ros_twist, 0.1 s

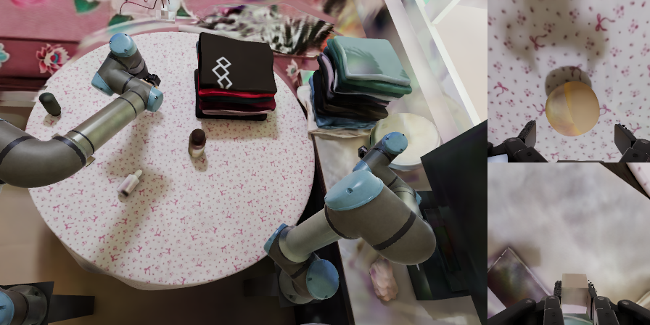R 431 -798 114, 16 -30 -94, 87 49 0, 28. L 832 112 78, 31 -13 -94, 39 92 0, 87. Camera -8 2 1128, 39 -24 -89, -10 -97 21

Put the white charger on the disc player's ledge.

right_twist: {linear: {x: -0.378, y: -0.281, z: 0.023}, angular: {x: 0.00, y: 0.04, z: -0.97}}
right_gripper: {position: 0.000}
left_twist: {linear: {x: 0.000, y: 0.000, z: 0.000}, angular: {x: 0.00, y: 0.00, z: 0.00}}
left_gripper: {position: 0.088}
